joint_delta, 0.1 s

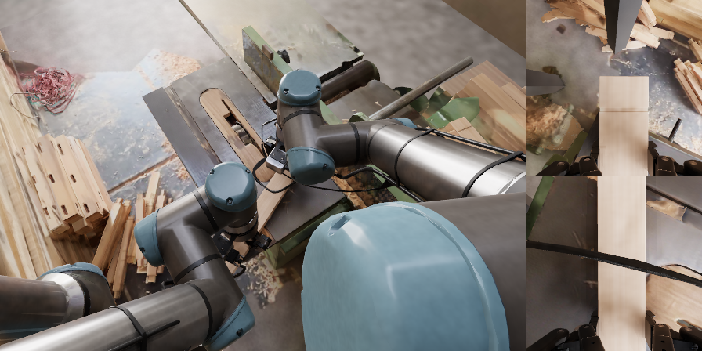R joints 96 -74 121 -136 -90 38, 466 -67 21, 0 0 -100, 53 85 0, 48. L joints 32 -94 144 -139 -90 -26, 283 48 20, 0 1 -100, 53 85 0, 48. Camera 89 -4 755, 44 0 -90, 0 -100 -1

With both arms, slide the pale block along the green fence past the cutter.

R503513481504500552460 L553513490493497603460
